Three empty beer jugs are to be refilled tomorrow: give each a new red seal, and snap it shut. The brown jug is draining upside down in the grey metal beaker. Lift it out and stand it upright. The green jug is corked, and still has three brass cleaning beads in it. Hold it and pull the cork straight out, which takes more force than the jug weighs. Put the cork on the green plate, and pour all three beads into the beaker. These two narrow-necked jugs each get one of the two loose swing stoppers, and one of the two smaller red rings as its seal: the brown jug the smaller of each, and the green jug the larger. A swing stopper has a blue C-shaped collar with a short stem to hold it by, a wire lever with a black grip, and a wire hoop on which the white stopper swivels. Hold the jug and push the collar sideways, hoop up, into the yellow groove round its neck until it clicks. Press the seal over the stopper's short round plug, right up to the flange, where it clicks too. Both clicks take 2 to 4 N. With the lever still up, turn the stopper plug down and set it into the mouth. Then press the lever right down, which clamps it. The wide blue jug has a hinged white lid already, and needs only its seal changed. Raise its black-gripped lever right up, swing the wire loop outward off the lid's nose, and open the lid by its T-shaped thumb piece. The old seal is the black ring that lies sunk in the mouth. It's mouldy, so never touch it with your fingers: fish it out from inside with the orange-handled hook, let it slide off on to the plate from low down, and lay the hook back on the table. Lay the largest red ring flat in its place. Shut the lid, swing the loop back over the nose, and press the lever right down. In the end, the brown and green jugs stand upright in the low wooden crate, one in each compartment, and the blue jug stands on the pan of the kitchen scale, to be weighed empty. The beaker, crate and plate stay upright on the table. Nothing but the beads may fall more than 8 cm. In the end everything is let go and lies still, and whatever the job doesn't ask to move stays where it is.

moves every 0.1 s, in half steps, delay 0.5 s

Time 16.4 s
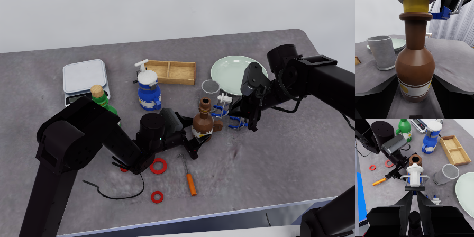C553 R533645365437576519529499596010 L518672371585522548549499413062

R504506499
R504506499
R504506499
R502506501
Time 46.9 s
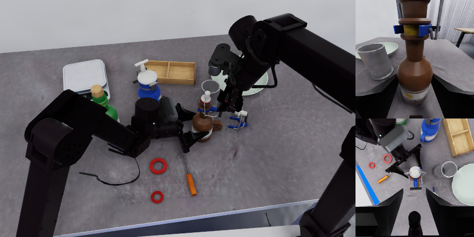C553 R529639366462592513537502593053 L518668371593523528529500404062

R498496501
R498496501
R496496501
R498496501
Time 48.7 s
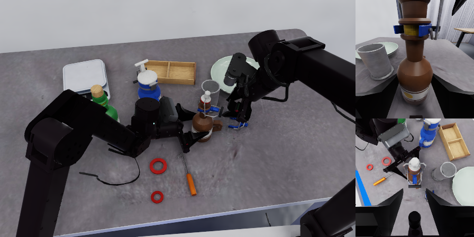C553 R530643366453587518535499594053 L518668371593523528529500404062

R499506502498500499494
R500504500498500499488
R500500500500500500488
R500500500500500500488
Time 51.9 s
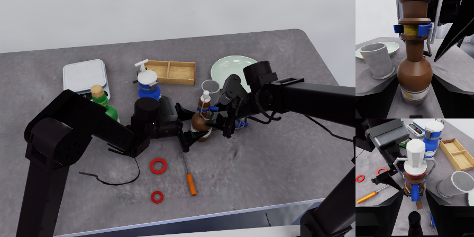C553 R520657369432569524534500594051 L518668372593523529530500405062

R506496498
R512490497
R519470493504498513517
R520454490509498524517
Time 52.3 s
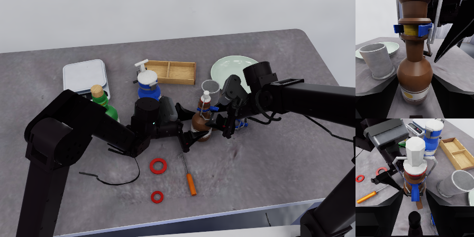C553 R520657369432570524534500594051 L518668372593523529530501405062

R507444494516496541509
R492442500519496551500
R487442504519496551500
R487440506520498548500
R491450505515498539500
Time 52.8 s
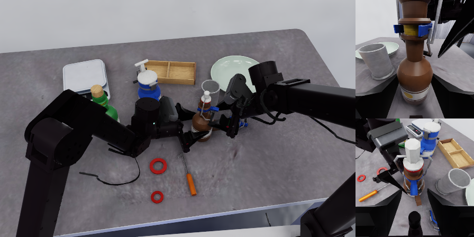C553 R524653368429565526535501594067 L518668372593523529530501404062

R495460504513498530500
R496476501507498517500
R498490501502500508500
hold
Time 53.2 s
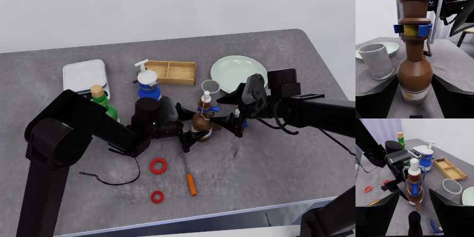C553 R523645369413538532535501594068 L518668372593523529530501404062

hold
hold
hold
L499500498498500501527
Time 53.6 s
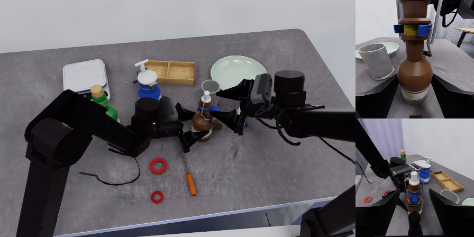C553 R522640369409525533534500594068 L518668372593523529530501404062

L499500498498500501527
L500498500500500500523
L496482516507496496506
L496482516507496496500
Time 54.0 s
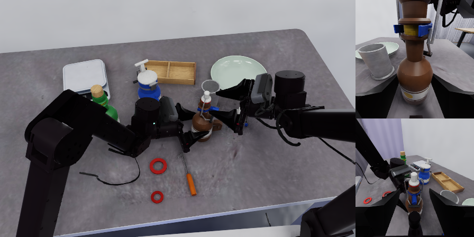C553 R522640369409524533535500594068 L518668372593523529530501404062

L495488512
L496492509
L498494507
L499496502
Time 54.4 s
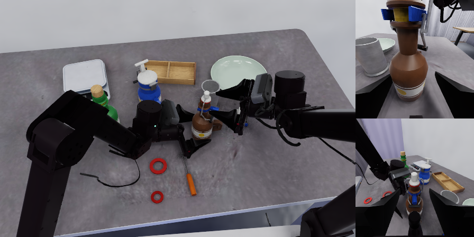C553 R522640369409524533534500594068 L518670370593525526528498404087

L494498500
L489498497
L471498492
L456496486
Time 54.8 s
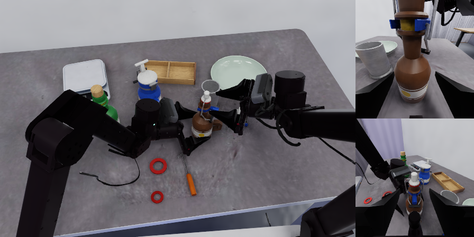C553 R522640369409524533534501594068 L518668371593524528529500404087

L447494482
L444492481
L458492483
L471494485
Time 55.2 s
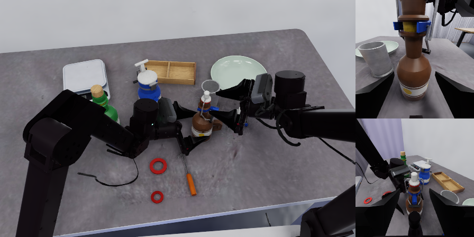C553 R522640369409524533534501594068 L515668370593524529530500405087

R492502502 L488496489
R485504504 L496498495
R474506510 L501498496
R469506515502500499500
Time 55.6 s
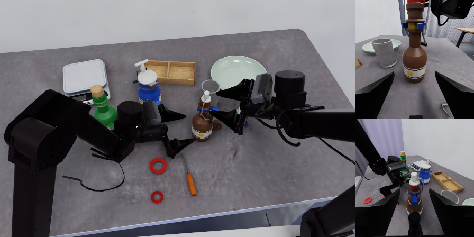C553 R522640369409524533534501594068 L505667368592524530531499405087

R473502516 L501498496
R481498514
R490496509504504499460
R496496507504504499460
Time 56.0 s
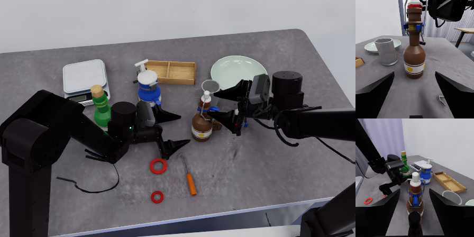C553 R519642369408524532533502594068 L503667367593524529530500405087

R500496506502502499460
R499498502502500499460
R499498502502500499460
R499496502502500499460
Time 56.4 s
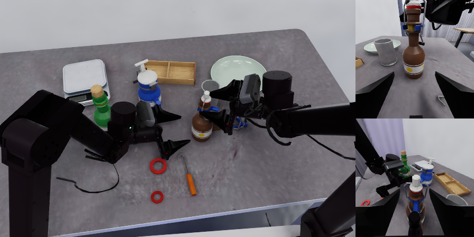C553 R515642370408524532533501594054 L503667367593524529529500404087

R499490502
R499484502
R500466500
R498448501
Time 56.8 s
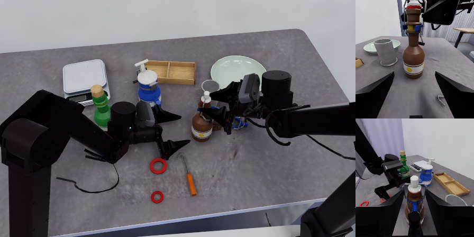C553 R515642371409524532534501594049 L503667366593524528529500404087

R496442499507498502490
R496440501512496505490
R496456501510496505490
R496466501510496505490
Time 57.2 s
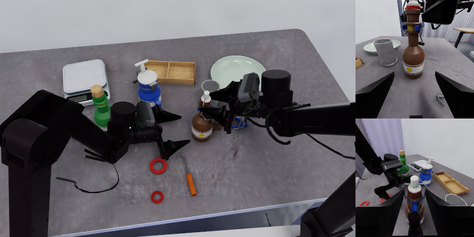C553 R516642371409527533535503594049 L503667366593524528529500404087

R496470501510496505490
R496468501510496505490
R496468501510496505490
R496468501510496505490
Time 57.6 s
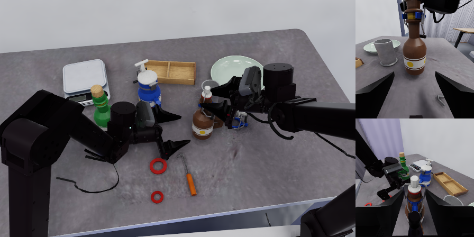C553 R516638371410528533535503593049 L503667366593524528529500404087

R496474501510496505490
R498482499507496502490
R498490499
hold
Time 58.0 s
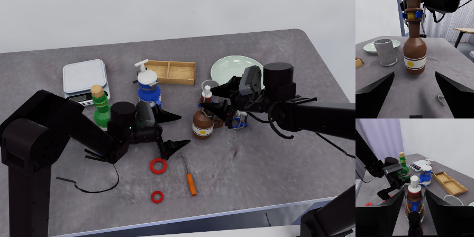C553 R516637371410528533535504593049 L503667366593524528529500404087

hold
hold
R497498505500502500490
R495494510
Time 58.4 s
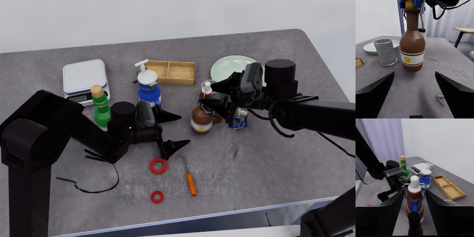C553 R515634371409525533534500594049 L503667366593524528529500404087

R487480529501506502490
R482470547501510502490
R473464572499516502490
R464462592499518502490
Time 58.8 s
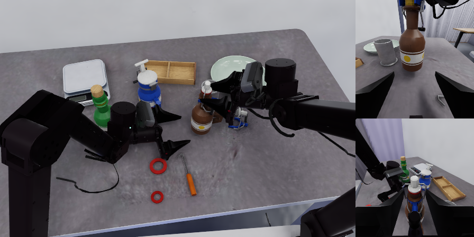C553 R515634371409525532534500594049 L503667366593524528529500404087

R455476604498520501490
R451488606498520501490
R447502607498518499490
R447506607498516501490
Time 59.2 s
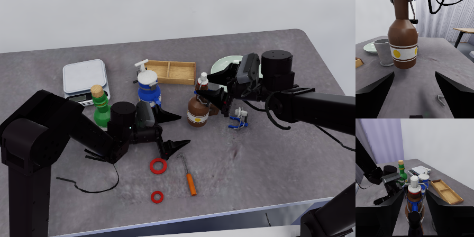C553 R511627378409522535536499593049 L503667366593524528529500404087

R446508607498516501490
R445510605498516501490
R444512603500514500490
R446514601500512500490
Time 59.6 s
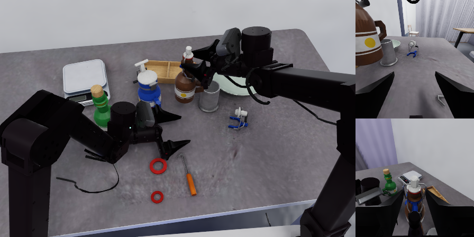C553 R501624397412522543544500590049 L503667366593524528529500404087

R452514593498512499490
R456514586498512499490
R463512573498510499490
R469512565500510500490
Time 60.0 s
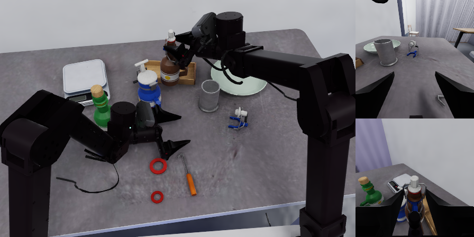C553 R489625417415521548549500587049 L503667366593524528529500404087

R479512550498510501490
R486512539498510499490
R494510523498508499490
R499506513500506500490
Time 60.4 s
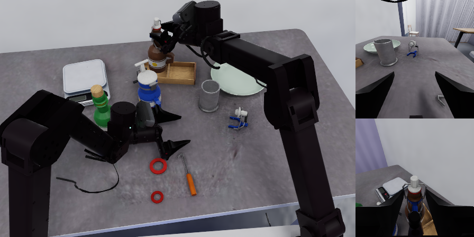C553 R479627432416522550551500586049 L503667366593524528529500404087

R501504510
R501502510
R501502510
R503500510
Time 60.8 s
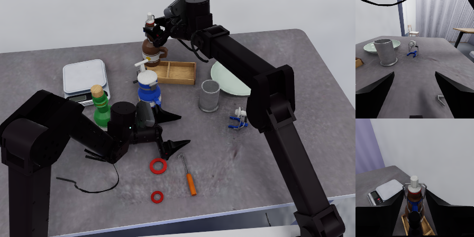C553 R475628439417523552553500585049 L503667366593524528529500404087

R502498508
R502498506
hold
hold
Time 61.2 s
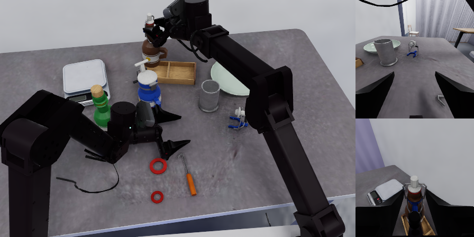C553 R475629439417523552553501585049 L503667366593524528529500404087

hold
hold
hold
R499506498
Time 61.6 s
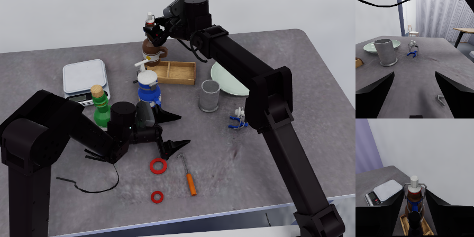C553 R476628440418522553555500584049 L503667366593524528529500404087

R499512496
R500526494
R502526491
R502518493
R501512498
R500508500
R500510500
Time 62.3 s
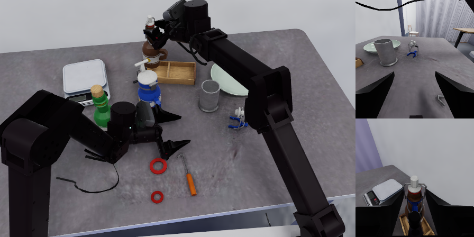C553 R475634439419523553555501584049 L503667366593524528529500404087

R497510503
R495512506
R493510506
R493508506
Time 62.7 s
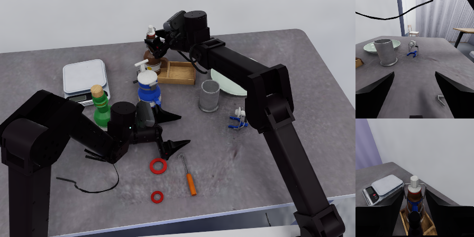C553 R475639439419523553555501584049 L503667366593524528529500404087

R497506503498500499521
R498506501497500497521
R500508500497500497517
R503536497488500493500
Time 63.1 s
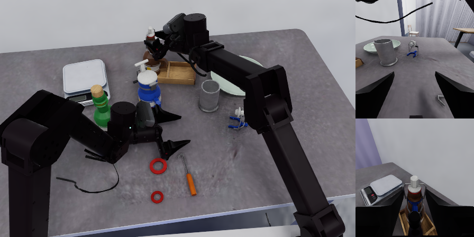C553 R475641440418521554555500584049 L503667366593524528529500404087

R503548495485500492500
R503548495485500492500
R503542497488502493500
R504530499493502496500
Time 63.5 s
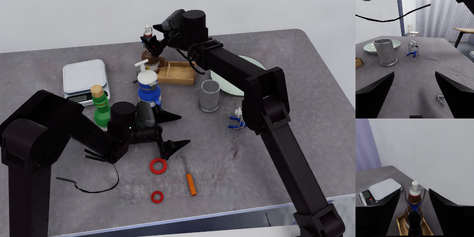C553 R473635441418516555555496584068 L503667366593524528529500404087

R502518499
R501508502
R501502502
hold
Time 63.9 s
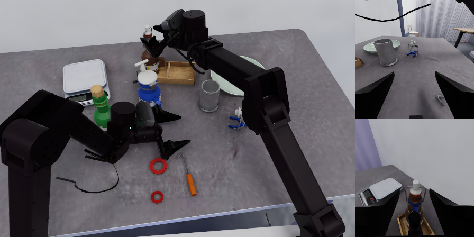C553 R474638440418520554555499584068 L503667366593524528529500404087

hold
hold
R507498496 L495496497498496501500
R515494494 L492490494498494501500
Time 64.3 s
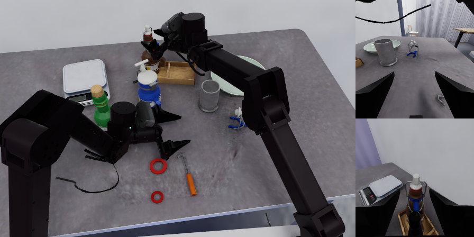C553 R474640440419522554555500583068 L503667366593524528529500404087

R532486482 L474482489501484502500
R548470472 L459476481500476500500
R553460462505498503483 L438462474502462499500
R552460456504498501483 L423454472502454499500
R509450437501498496491 L419456478501448498500
R471436421498500492500 L420468483501446498500
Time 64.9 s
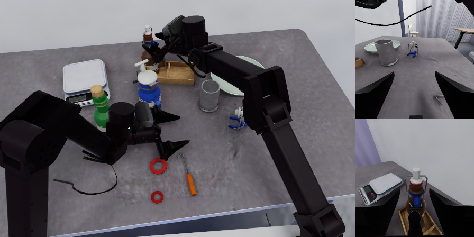C553 R477643438419525554556501583068 L501665364592525531532500405087

R441430403492502488500 L423478491501444498500
R432436395490504486500 L424482495501444498500
R436456394487508483500 L425488499501444498500
R440472392484510482500 L425492501501444498500
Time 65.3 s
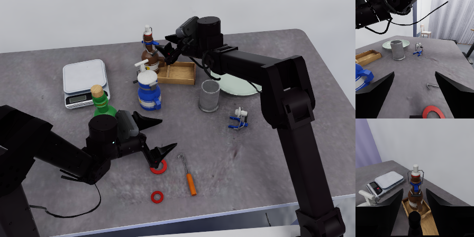C553 R486638430420525555557501582052 L488658357581524554555501417087

R439488389482512482500 L426494505504444499500
R436496387482512482500 L426494505504444499500
R437500389482512482500 L429500508503444497500
R439496391484510482500 L431508514503442497500
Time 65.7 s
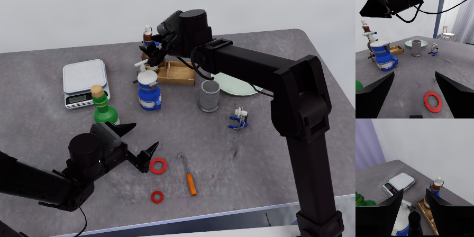C553 R472625410423534554557500582052 L474655355558524578580501440087

R451506410487510485500 L438520522503442497500
R461528430487510485500 L442526529505444496500
R481542462488510487500 L449532533505448496500
R494534479491508490500 L454534536507450494500
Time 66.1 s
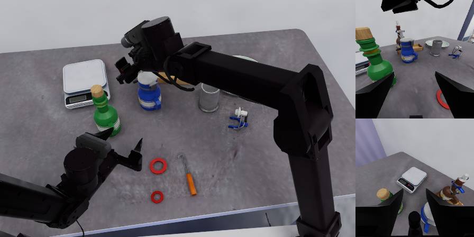C553 R458625388431550553561500579052 L461655355529523593595502470087

R501508496497506497500 L467526528507462494500
R501496502 L474518518505472496500
R501492502 L484506509503484497500
R501494502 L488500501502490499500
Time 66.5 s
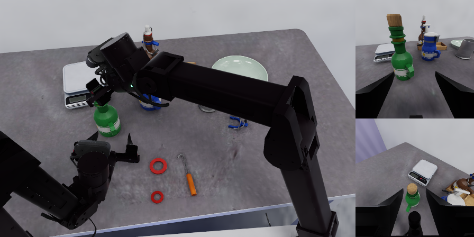C553 R449629372439561551564499577052 L451662360496523597600503503087

R501494502 L493498498
R501494502 L493500498
R501494502 L495500497
R502496501 L495500497
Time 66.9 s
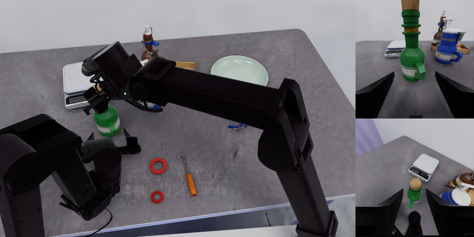C553 R449631372441563551565499576052 L447667365480521596598500521087

hold
hold
hold
hold
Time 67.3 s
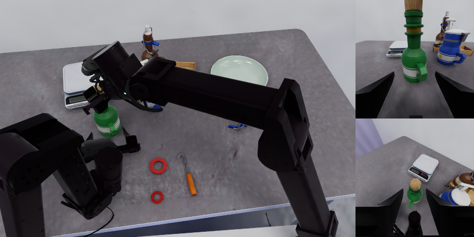C553 R449630372441562552565499576052 L446666365478521595597500522087

hold
L501502504
L501502510
L497504526
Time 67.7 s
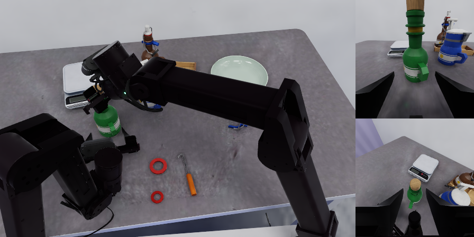C553 R449630372441562552566499575052 L446666365477521595597500523087

L493508540499500498500
L493510548
L492510550
L493508541
L494506531
L498506521
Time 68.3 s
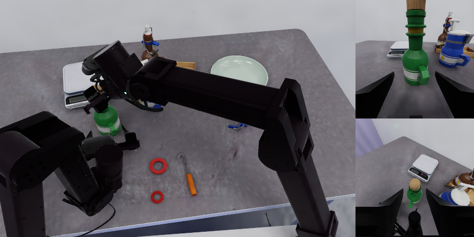C553 R449630372441562552566499575052 L445666368476520595597499525087

L497506518
L498504509499504502460
L499504504499504502460
L501502502498502501460
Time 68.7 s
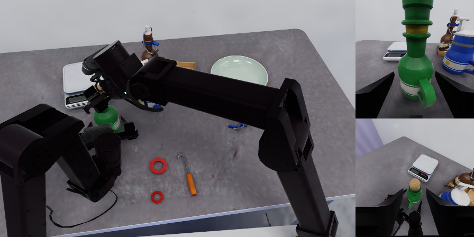C553 R449630372441562552566499575052 L443667377476520595597498525087

L501502502498500501460
L501502502498502501460
L501502502499502502460
hold
